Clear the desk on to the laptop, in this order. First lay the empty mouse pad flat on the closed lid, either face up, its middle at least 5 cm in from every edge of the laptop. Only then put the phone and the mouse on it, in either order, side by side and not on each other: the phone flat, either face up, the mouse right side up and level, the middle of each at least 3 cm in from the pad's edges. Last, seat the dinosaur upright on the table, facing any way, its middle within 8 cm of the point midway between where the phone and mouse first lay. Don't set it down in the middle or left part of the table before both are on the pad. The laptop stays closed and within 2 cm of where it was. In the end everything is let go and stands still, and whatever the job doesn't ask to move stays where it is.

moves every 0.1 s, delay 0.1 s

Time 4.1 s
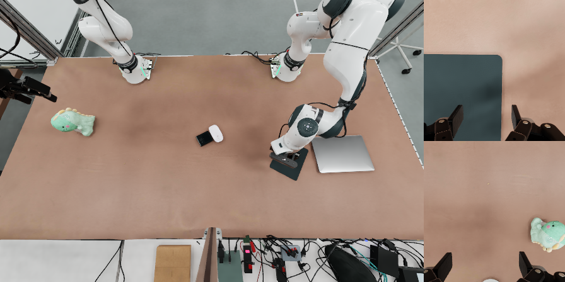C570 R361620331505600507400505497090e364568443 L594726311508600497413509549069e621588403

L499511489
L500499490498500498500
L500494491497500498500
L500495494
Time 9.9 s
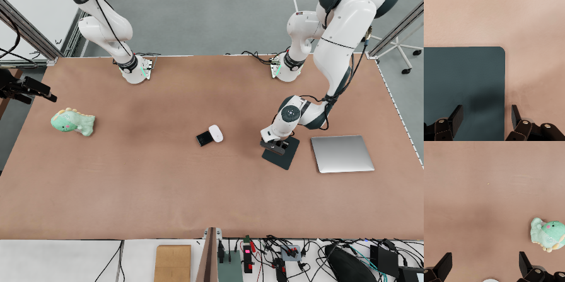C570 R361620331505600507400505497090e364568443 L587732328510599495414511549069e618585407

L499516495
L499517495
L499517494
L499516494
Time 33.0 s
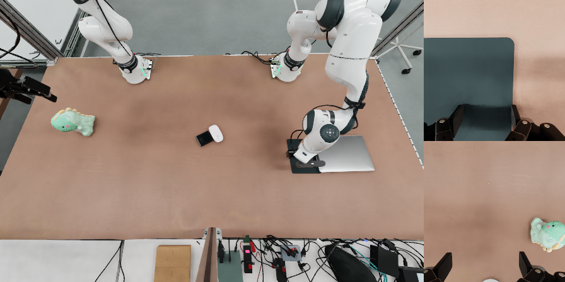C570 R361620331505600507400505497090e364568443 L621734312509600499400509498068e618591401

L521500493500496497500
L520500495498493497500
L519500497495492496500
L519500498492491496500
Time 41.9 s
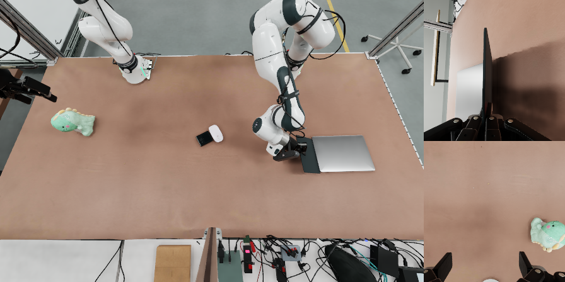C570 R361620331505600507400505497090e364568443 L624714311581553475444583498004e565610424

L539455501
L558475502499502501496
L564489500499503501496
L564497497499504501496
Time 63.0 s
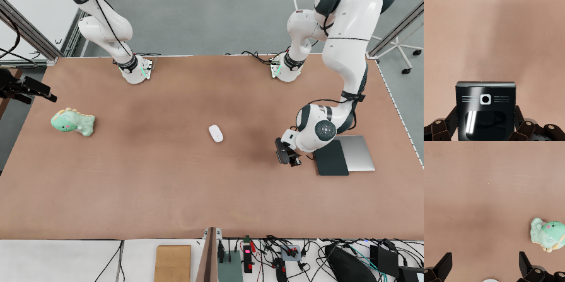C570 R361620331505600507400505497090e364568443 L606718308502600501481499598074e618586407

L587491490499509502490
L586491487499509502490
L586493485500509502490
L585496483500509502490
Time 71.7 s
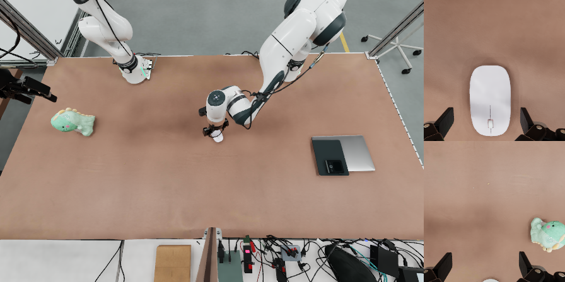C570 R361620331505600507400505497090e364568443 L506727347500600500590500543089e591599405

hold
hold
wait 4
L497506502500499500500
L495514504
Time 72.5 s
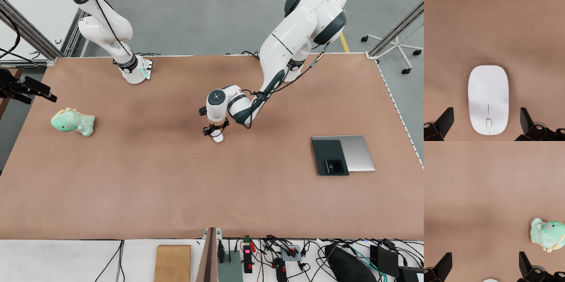C570 R361620331505600507400505497090e364568443 L506726347500600500590500544089e591599406

L495521503
L495528502
L495525499
L495519498
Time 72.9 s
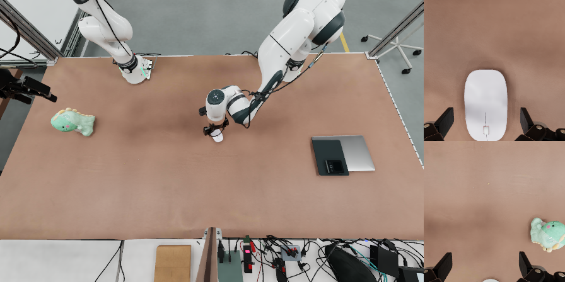C570 R361620331505600507400505497090e364568443 L506731349501600500590499544089e590600406

L494513497501499501460
L494507496500499501460
L493505496500499501460
L493505496500500501460
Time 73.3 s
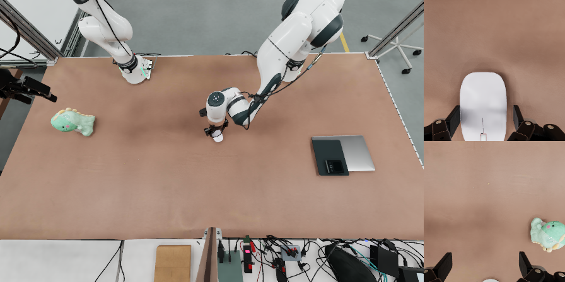C570 R361620331505600507400505497090e364568443 L506732349501600500590499545068e589601405

L494506497501500501460
L494506496501500501460
L494506496501500501460
L494506496
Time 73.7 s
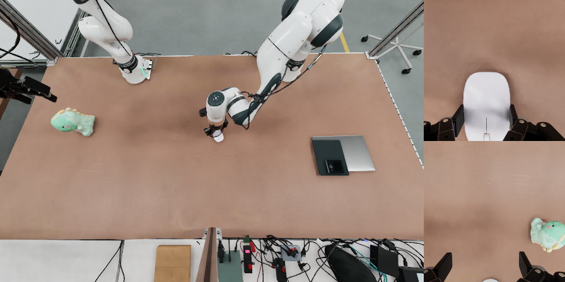C570 R361620331505600507400505497090e364568443 L506732349501600500589499545062e589601405

L494506497
L494506497
L494506496
L494505496
L494505496
L494505496
L494505496
L494505496
L494505497
L495505498
L496505498
L496505499
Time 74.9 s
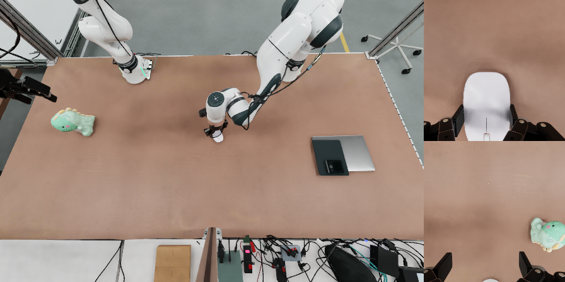C570 R361620331505600507400505497090e364568443 L506732348501600500589500545062e589601405

L497494499
L497482499
L505460499501499500490
L514439500501498500490
L544441498501493500490
L570450496502488500490
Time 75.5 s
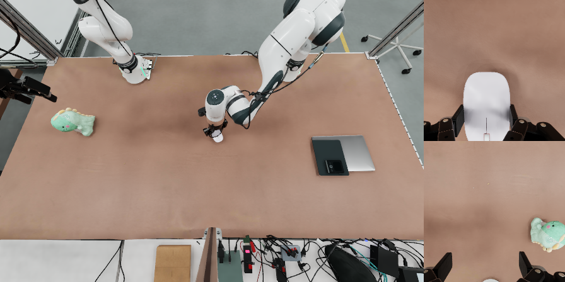C570 R361620331505600507400505497090e364568443 L506722345500600498589501546062e593597407

L593470498503484500490
L604485501503482500490
L604492502502481501490
L601494502502481502490
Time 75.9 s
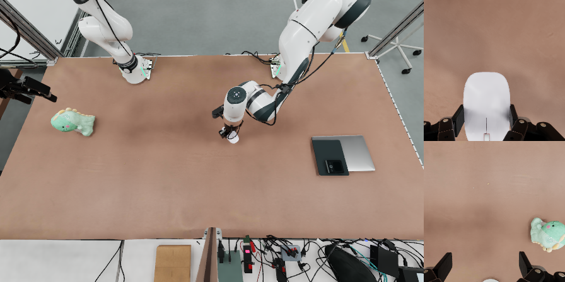C570 R361620331505600507400505497090e364568443 L533716339502600499580499561062e604586411

L599493502501481502490
L597491501501481502490
L596490500500482501490
L596490499500482502490
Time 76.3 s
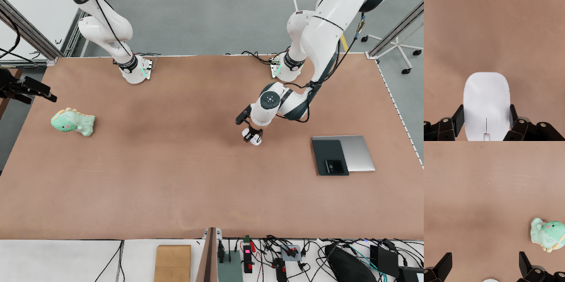C570 R361620331505600507400505497090e364568443 L562716335502600500566499575062e615580416

L594490498500482502490
L594491498500482502490
L593491497500482502490
L591491497500482502490
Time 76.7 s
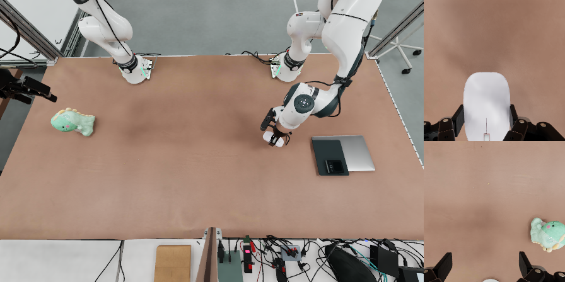C570 R361620331505600507400505497090e364568443 L592715331503600500550498587062e623576419

L590492496500482502490
L589492495499482502490
L588492495499483503490
L587492494499483503490
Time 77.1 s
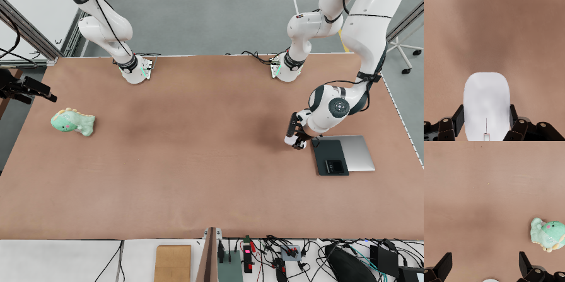C570 R361620331505600507400505497090e364568443 L621714327503600501532498595062e629575421

L586492493499482503490
L586492490499482503490
L584493487499482503490
L583497486500483503490
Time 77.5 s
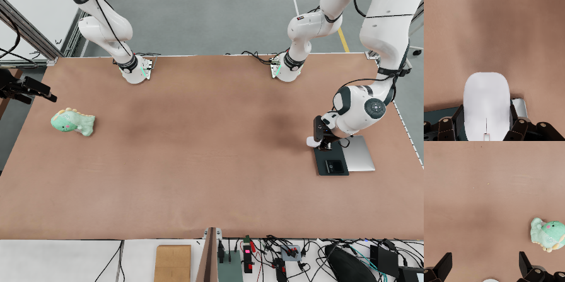C570 R361620331505600507400505497090e364568443 L646713325503600500516500599062e635576420

L565514487501486503490
L547530489501490503490
L522539492501494504490
L506541493501497504490
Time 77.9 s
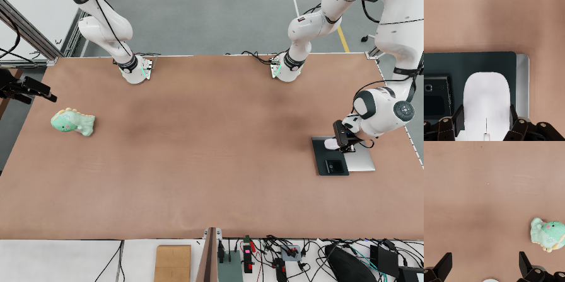C570 R361620331505600507400505497090e364568443 L669717323504600501501499600062e641579416

L498533493500499504490
L497523494499500503490
L497513495499500503490
L497507496
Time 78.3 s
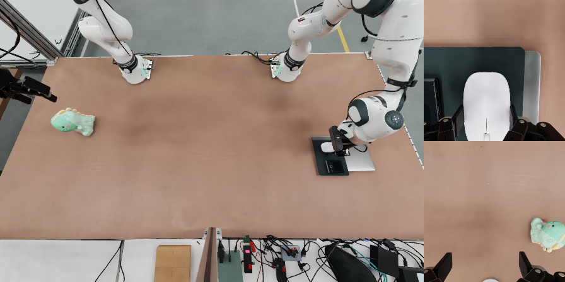C570 R361620331505600507400505497090e364568443 L669727322503600502500498600062e643584410

L497504497
L497504497
L497503498
L497503498
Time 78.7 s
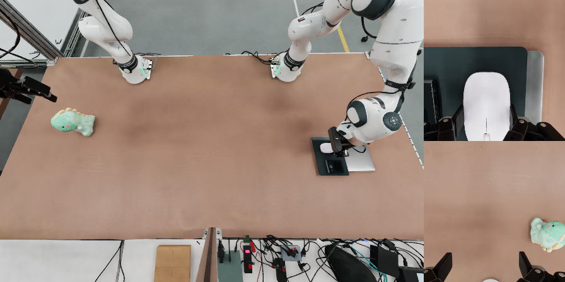C570 R361620331505600507400505497090e364568443 L669727322503600502500498600062e644585409

L497503498
L497503498
L497503498
L497503498
L497503498
L498502498
L498502498
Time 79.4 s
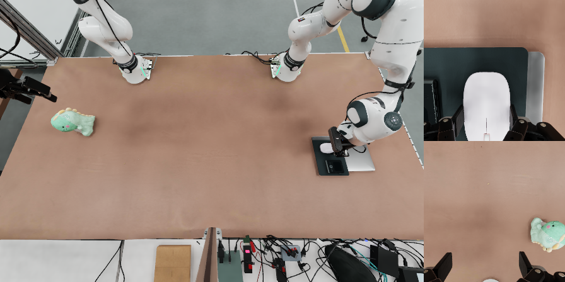C570 R361620331505600507400505497090e364568443 L669728322501600501500499600062e644585409

L498502498
L498502498
L498502498
R492506504499502500500 L499499499500500500518
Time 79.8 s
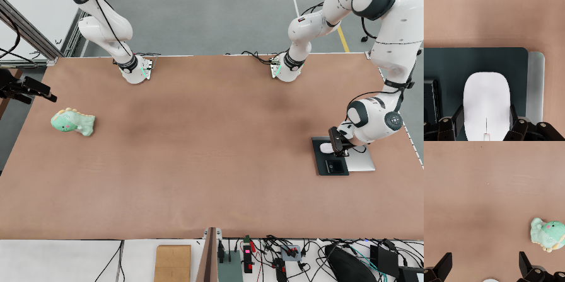C570 R361620331505600507400505497090e364568443 L669728322501600501500499600062e644585409

R485512508498504501500 L500495500500500499518
R469525517495508502494 L500492500500500499518
R455536526492512503494 L501489501500500499514
R443545537490515505489 L503478502
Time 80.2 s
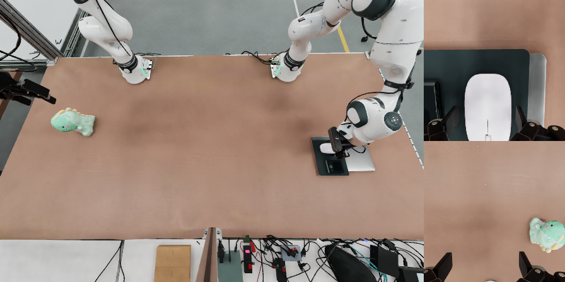C570 R354624331505600505400505502084e364567447 L668728321501600500501500600080e644585409

R438550546489517505495 L503467504
R439552550488517505490 L502447508
R440552551488517505495 L501431514
R441552550488517506490 L497421528502499499504
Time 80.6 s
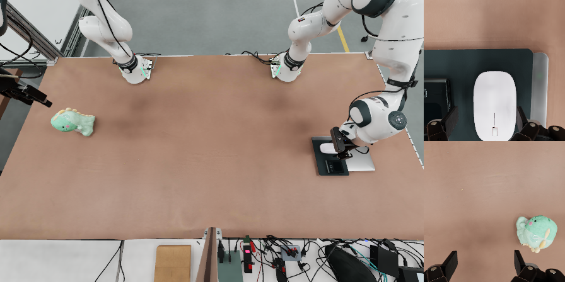C570 R334639341501600495402502518074e363566460 L668720319501600499501501600080e643582413

R442552548488518506495 L494419542
R442551546488518506490 L490425554502499499508
R443551544488517506495 L488432562502499500505
R449551540489516506487 L488445559502499500506
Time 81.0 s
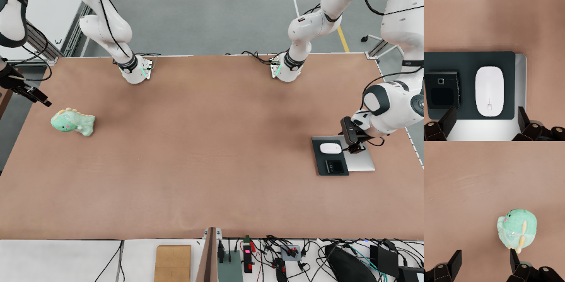C570 R315655353495599486406500535064e364567471 L666699326502600500501500600087e639574426

R455552536490514505492 L490456553
R470554527492510504480 L494472540
R483556519494507503487 L497484529
R493549510496504503481 L499492522
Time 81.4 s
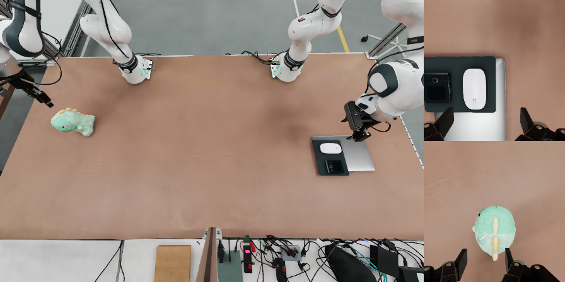C570 R303672362490597479411501546045e364567473 L664689334502600500501500600089e635569437

R497544504498502502492 L500496518
R497529500499501502493 L501495516
R495516499 L501494515
R495507498 L501494514
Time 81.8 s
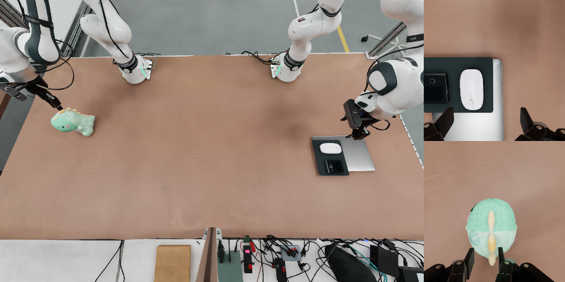C570 R303682363490597478412501547037e363567471 L663690335502600500501500600089e635568439

R495502498 L501494514
R496501498 L501494514
R496501499 L501494514
R496501499 L501494514
R496501499 L501494514
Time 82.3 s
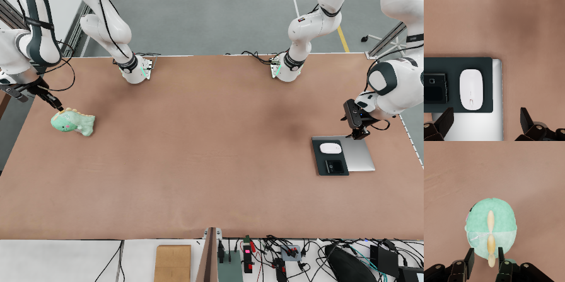C570 R303682363489597478412501547037e363567470 L663690336502600501501499600089e635568439

R496501499 L501493511
R496501499 L501494508
R497501499 L500496505
R498502500 L500498504
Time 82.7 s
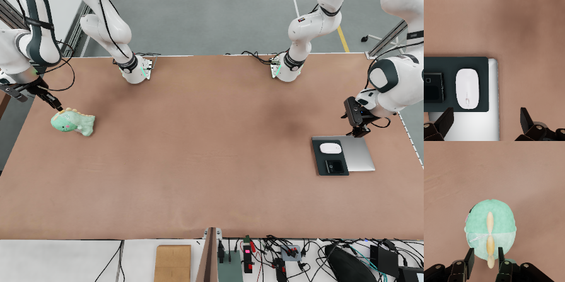C570 R302682363489597477412501547037e363567470 L664689338501600501500499600089e634568441

R499502500 L500499503
L500499502
L501499502
L501499502
L501499502
L501498502
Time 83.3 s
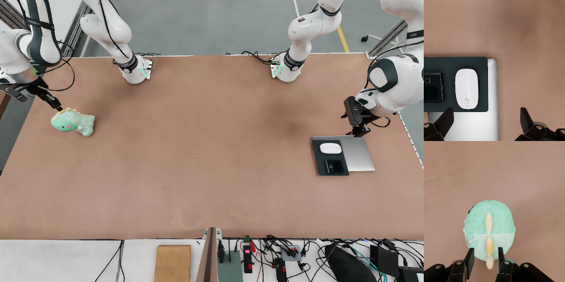C570 R302682363488597477412500547037e363567470 L664689338501600501500499600089e634568441

L501498502
L501498502
L501498502
L501499502
L501499502
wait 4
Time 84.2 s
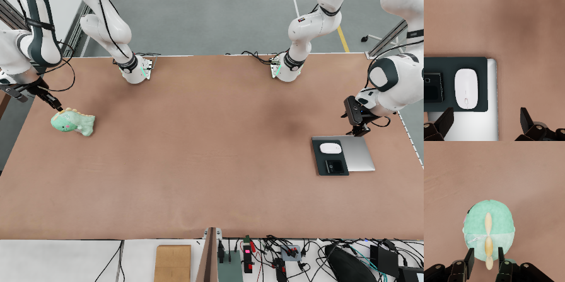C570 R302683363488597477412500547037e363567470 L664688339501600501500499600089e634568442

R499502498
R498504497
R497506496
R497508496501499500500
R497509496
R497508495
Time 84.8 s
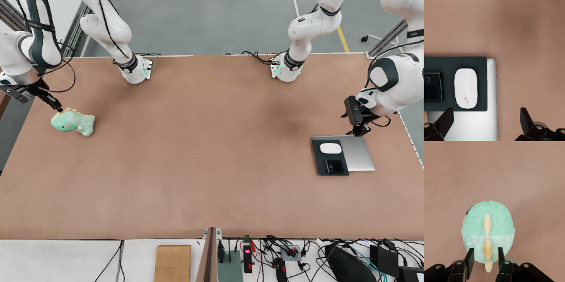C570 R301684362488597477412500547037e362567468 L664688339501600501500499600089e634568442

R497508496
R498508496
R498508497
R499509497
